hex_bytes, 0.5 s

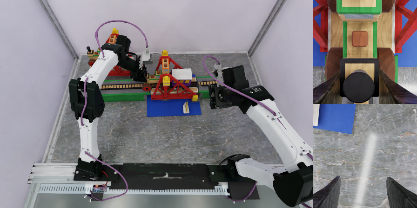R 242 667 378, -10 82 57, 99 0 16, 47. L -78 709 555, 77 64 1, 3 -1 -100, 31. Camera 850, -3 87 49, 100 3 0

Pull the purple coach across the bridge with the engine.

8008008008008008007326E28026B48017E4805CB8
